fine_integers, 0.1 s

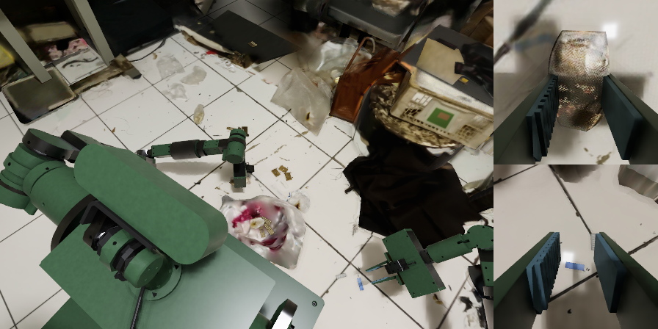R 336 -356 139, -43 37 -82, 66 76 0, 28. L 427 181 12, 1 -1 -100, -80 -61 0, 33. Camera 8 -137 974, 43 30 -85, 57 -82 0
33618,-35639,13854,-8953,-23937,-2761,2785,42655,18116,1219,28135,-13926,120,3256

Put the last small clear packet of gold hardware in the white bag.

33630,-35649,13867,-8953,-23937,-2764,2812,42575,18141,2285,28135,-13926,120,2677
